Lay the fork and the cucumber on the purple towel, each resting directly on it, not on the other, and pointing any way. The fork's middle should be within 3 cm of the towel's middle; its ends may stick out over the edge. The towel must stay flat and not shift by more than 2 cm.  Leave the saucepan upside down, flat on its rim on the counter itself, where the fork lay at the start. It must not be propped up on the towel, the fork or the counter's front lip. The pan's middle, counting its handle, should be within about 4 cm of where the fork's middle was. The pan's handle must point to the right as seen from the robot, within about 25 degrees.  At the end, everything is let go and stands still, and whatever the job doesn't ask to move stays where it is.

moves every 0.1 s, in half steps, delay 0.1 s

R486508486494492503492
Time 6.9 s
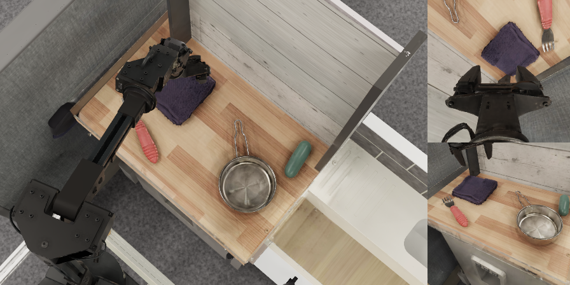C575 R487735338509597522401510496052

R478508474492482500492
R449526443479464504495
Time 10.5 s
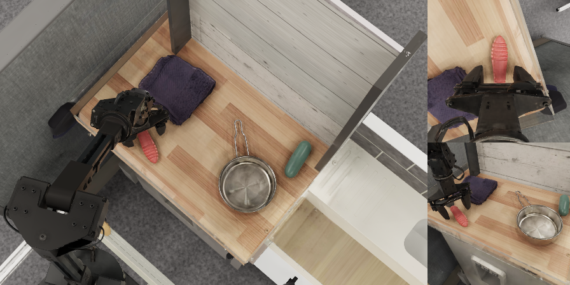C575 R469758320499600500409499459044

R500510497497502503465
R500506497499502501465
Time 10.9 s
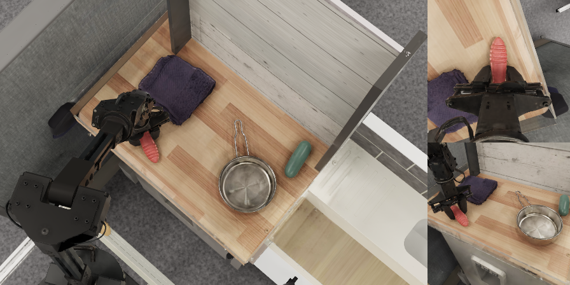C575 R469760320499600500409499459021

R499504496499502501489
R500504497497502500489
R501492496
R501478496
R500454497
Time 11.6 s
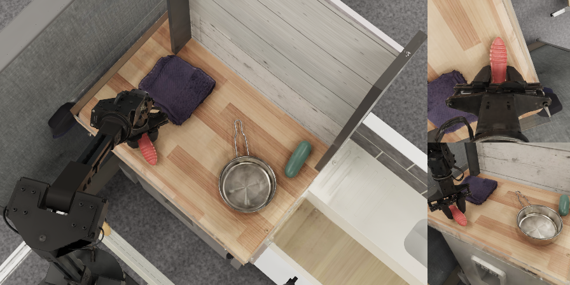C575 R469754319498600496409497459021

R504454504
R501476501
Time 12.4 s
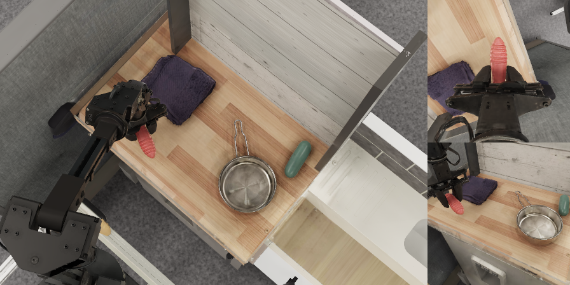C575 R469749319499600498409498459021

R500496500
hold
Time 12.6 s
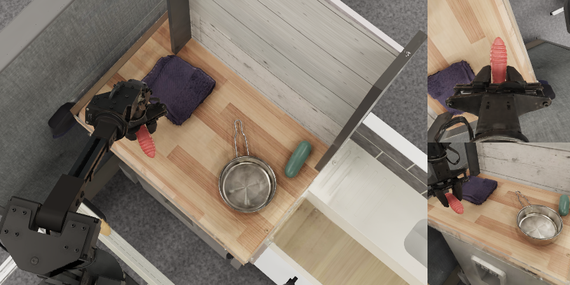C575 R469749319499600498409498459021

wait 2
R510496510500496500490
R518494521500494500490
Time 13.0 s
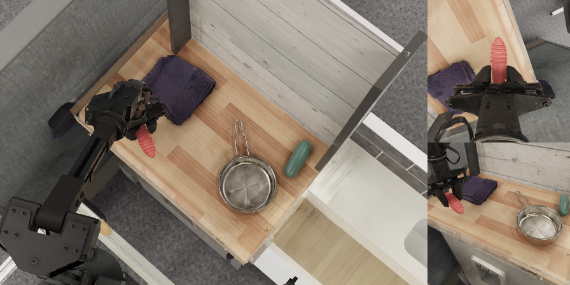C575 R469748320499600498409498459021

R539496543500488500490
R555500558499482501490
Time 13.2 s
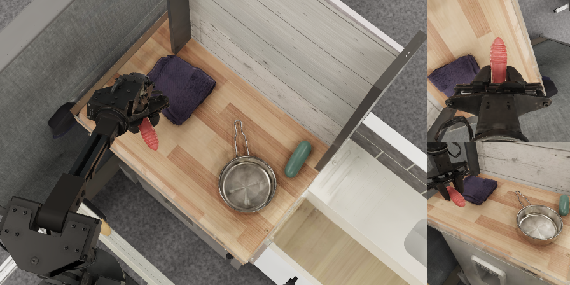C575 R471746323499600500410500456021

R559514560497484503490
R553528551496488501490
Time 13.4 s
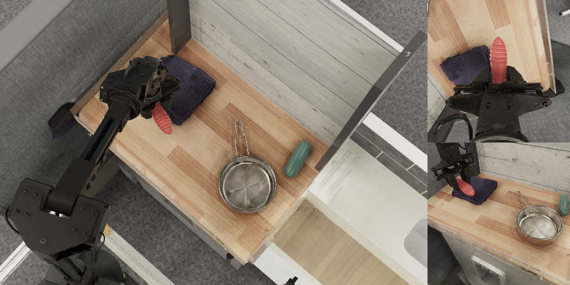C575 R477745330500600501414500449021

R537542531496494501490
R520550517497496503490
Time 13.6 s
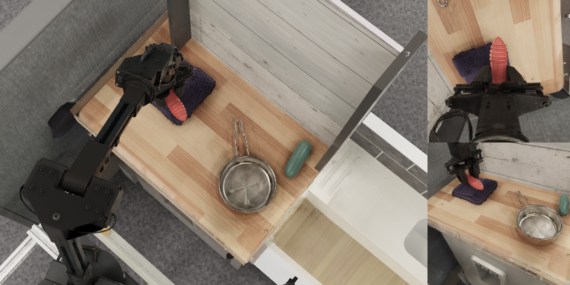C575 R482748335499600500416499446021

R508548506
R506542503
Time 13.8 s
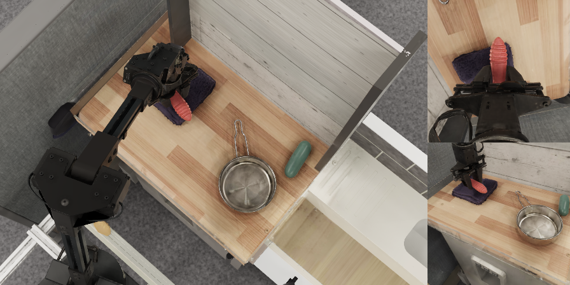C575 R483752336499600499417499444021

R503530500
R501522499
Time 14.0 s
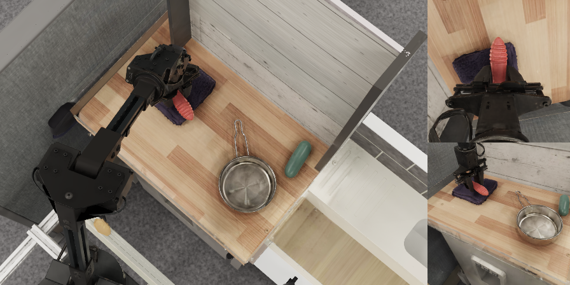C575 R483754336500600500417499444021

R500516497499500501514
R500512497499500501508
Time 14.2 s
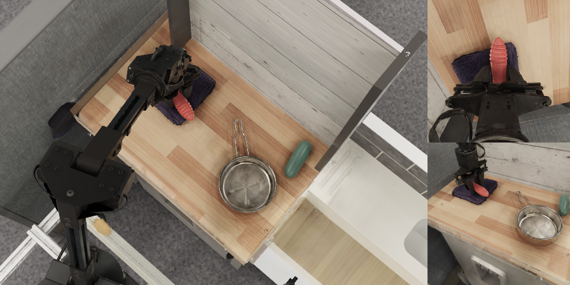C575 R483755336500600500417499444022

R501512496
R501512496
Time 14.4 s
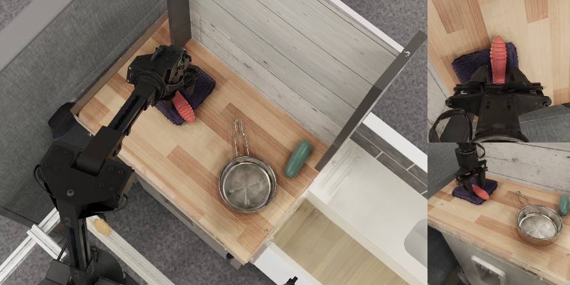C575 R483755336500600500417499444029

R499512496
R499512496
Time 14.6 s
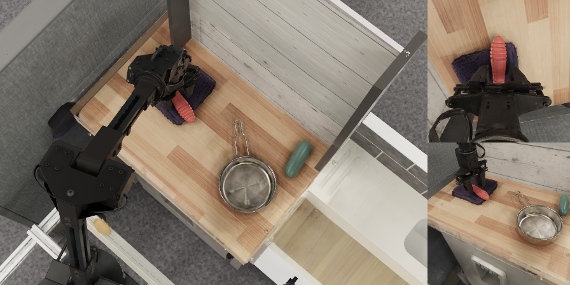C575 R483755336499600499417499444029

R501510496
R501510496
R500510497
R500510497
R501510496
R501510496
R501506499
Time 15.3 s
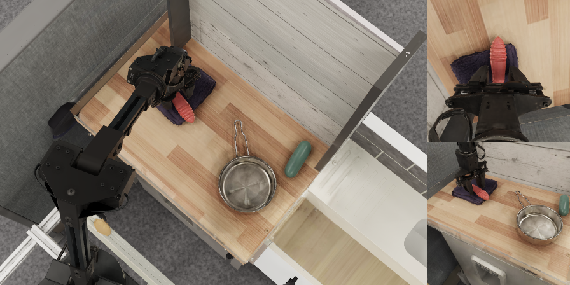C575 R483755336499600499417499444029

R499504499
R499504499
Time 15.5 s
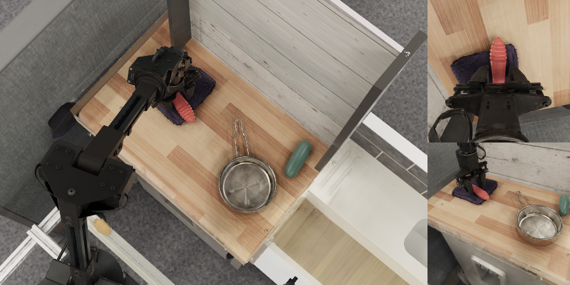C575 R483756336499600499417499444029

R499504499
R500504497
R500504497
R499504499
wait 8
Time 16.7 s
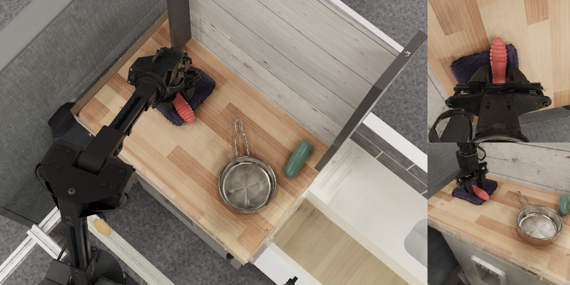C575 R483756336499600499417499444029

R501492499
R500484500
R504460499499502499504
R509438497499506499500
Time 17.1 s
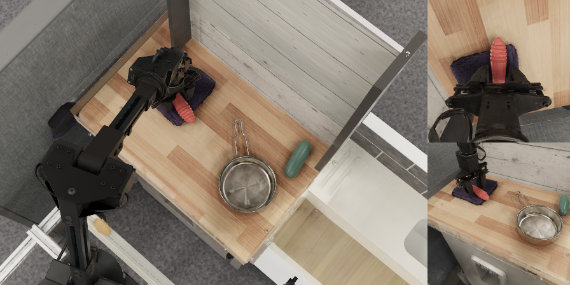C575 R483755335498600496417496444030

R537424489499520496496
R564422479497532494500
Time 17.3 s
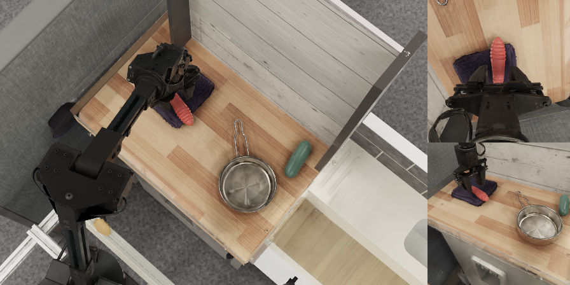C575 R483751334498600495416496445031

R592446462492548491500
R608468456489556491500
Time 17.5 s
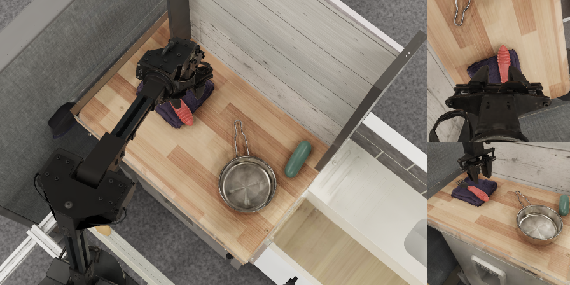C575 R490745332499600493411496455027

R596502458489546494500
R579528467492536497500
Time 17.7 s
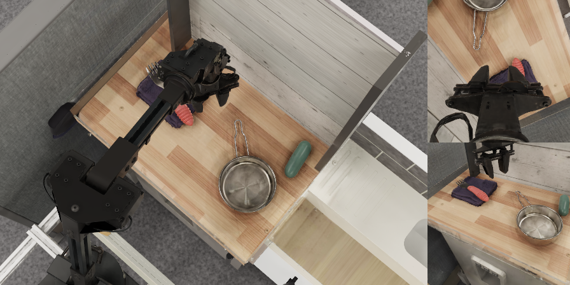C575 R500742328501599490404498471027

R545536481493522499500
R524526490497512500500
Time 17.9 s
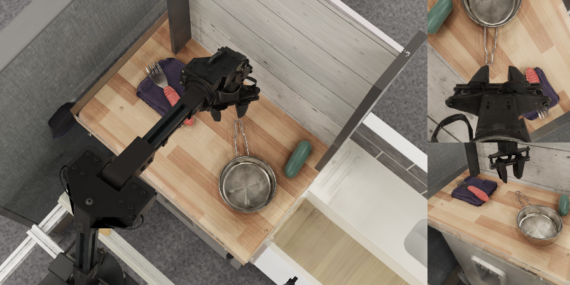C575 R506745325500599486402497481027

R510510501
R506500503
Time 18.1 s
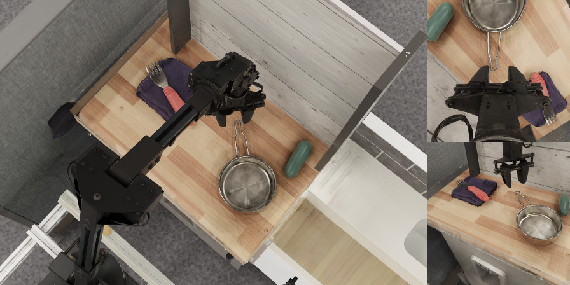C575 R508748324499599485401497483027

R504496504
R504496504
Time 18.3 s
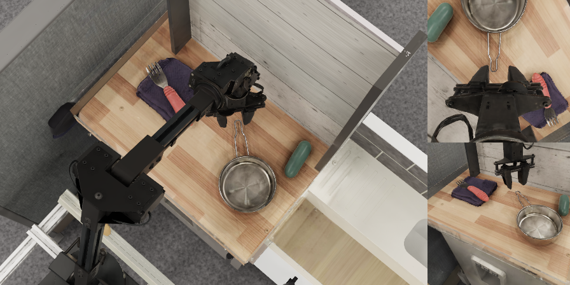C575 R508748324499599484401496484027

R504496504
R503496503
R503496503
R504494504
R504494504
R503496503
R503496503
R504494504
R504494504
R504504504
R506512506
R508526506
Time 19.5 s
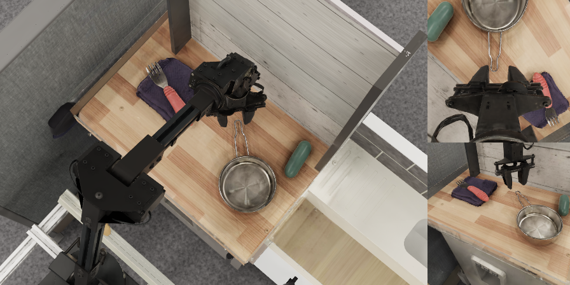C575 R508749324499599485401497484027

R508538506
R506538503
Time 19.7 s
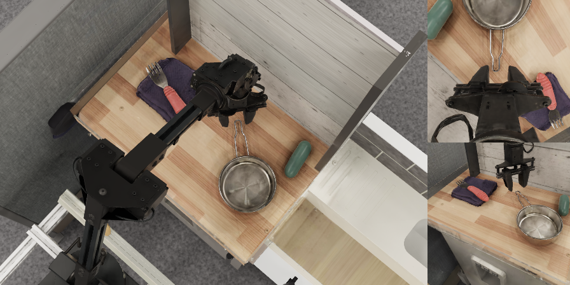C575 R509751325500599486401498483027

R503532500
R501522499
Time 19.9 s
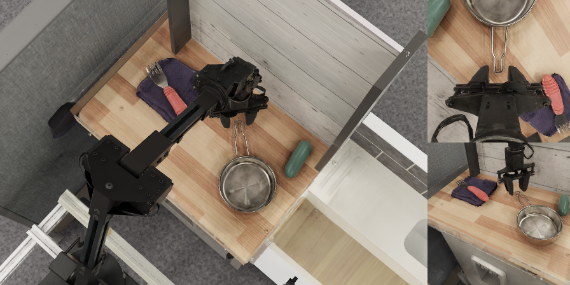C575 R509755326500599486401498484027

R501514499
R501506499500502497473
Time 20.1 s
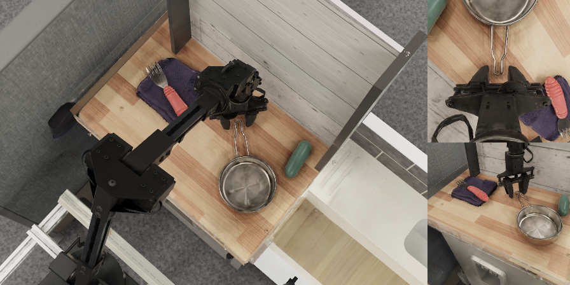C575 R509757326500599486401497484027

R501502499500502497473
R500500500500502500486
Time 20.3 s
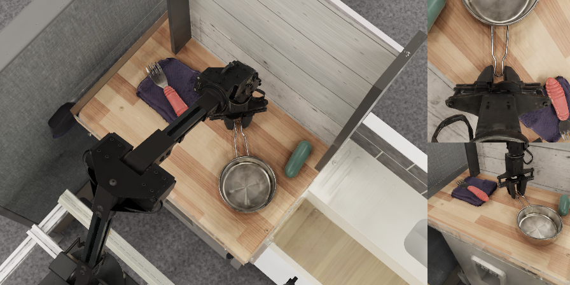C575 R509758325500599486401498484014

R501498501500502500487
R501498501500502500487
R500488500
R500476500
R501450501
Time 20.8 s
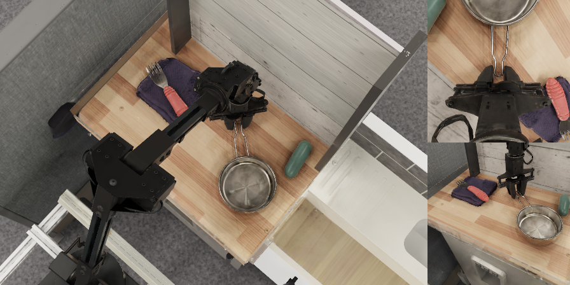C575 R509758325500599485401498484014

R503430500
R506430506504502496490
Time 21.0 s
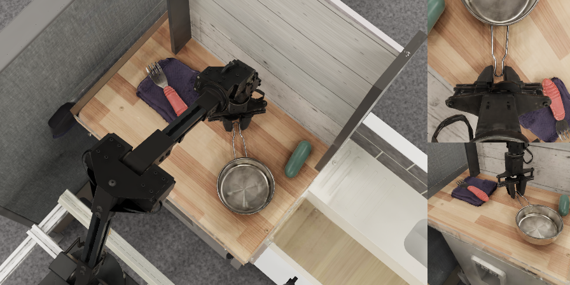C575 R509755324498599483401496484014

R506444506504502496490
R501466501
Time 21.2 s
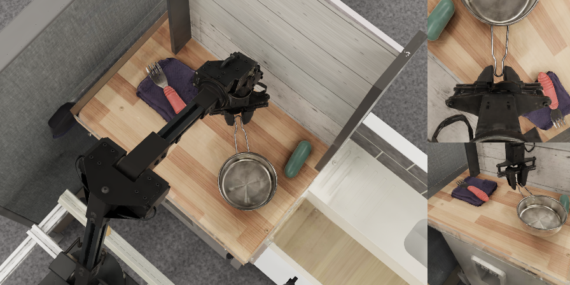C575 R509749325499599484401497485014

R503480503
R501484501
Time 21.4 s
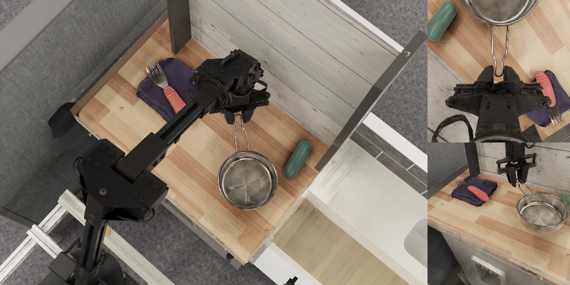C575 R509748325499599484401497485014

R501486501
R501486501
R501486501
R501486501
R501486501
R501486501
R501486501
R501486501
R501486501
R501486501
R493476501511498500490
R484466501523492503490
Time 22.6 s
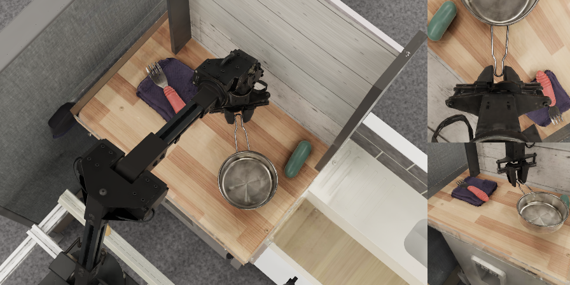C575 R509748325499599485401497485014

R465444496544482510490
R453428493559474515490
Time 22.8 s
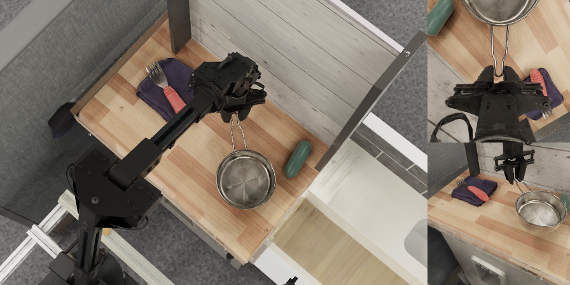C575 R506745325496600494402495479014

R448416487568472517490
R446414488571474520490
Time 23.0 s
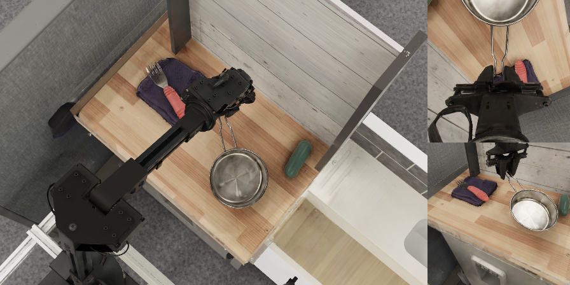C575 R500739325486598515406492466014

R446420485568476526490
R445424484565472529490
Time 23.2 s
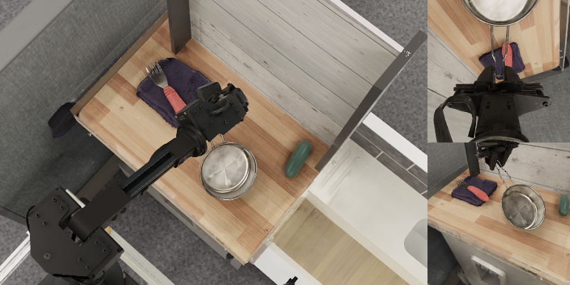C575 R493729325472586543412495452014

R441434483561470536490
R441442483559472540490
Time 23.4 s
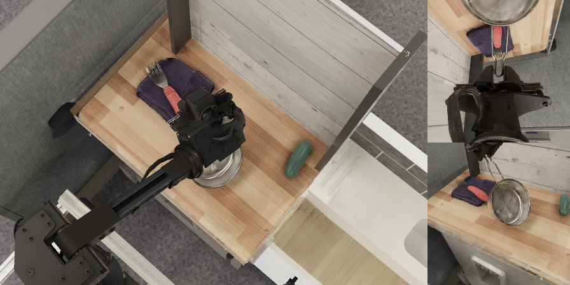C575 R488724324459574553418495444014

R441456483555472547490
R441464483553470548490
